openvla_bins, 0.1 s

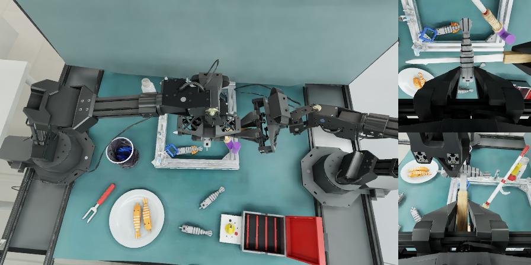R 101 -2 637, -92 19 35, -5 -93 36, 15. L 22 12 615, -1 34 94, 100 3 0, 20. Camera 802, 1 -36 -93

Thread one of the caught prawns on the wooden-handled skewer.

128 128 128 128 128 128 0 128 128 127 128 128 128 13
